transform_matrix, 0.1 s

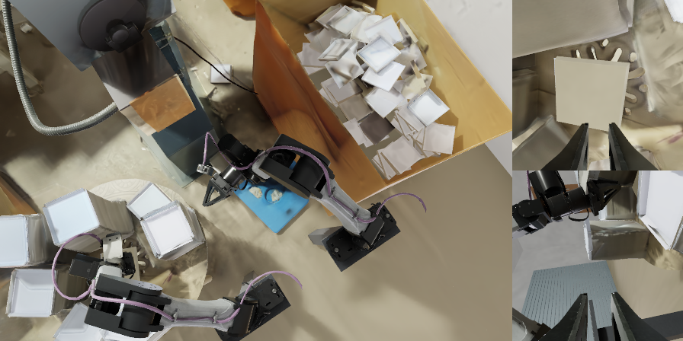R 311 133 251, -25 95 -17, 0 -17 -99, 18. L 317 474 137, 22 15 -96, -30 -93 -21, 16. Camera 146 71 1319, 16 -10 -98, -54 -84 0
right matrix: 0.969 0.003 -0.247 0.311 0.243 -0.172 0.955 0.133 -0.040 -0.985 -0.168 0.251; gripper: 0.018
left matrix: 0.927 -0.305 0.219 0.317 -0.340 -0.929 0.145 0.474 0.160 -0.209 -0.965 0.137; gripper: 0.016

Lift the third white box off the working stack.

right matrix: 0.969 0.003 -0.247 0.311 0.243 -0.172 0.955 0.134 -0.039 -0.985 -0.168 0.251
left matrix: 0.939 -0.280 0.198 0.309 -0.260 -0.958 -0.122 0.445 0.224 0.063 -0.973 0.157
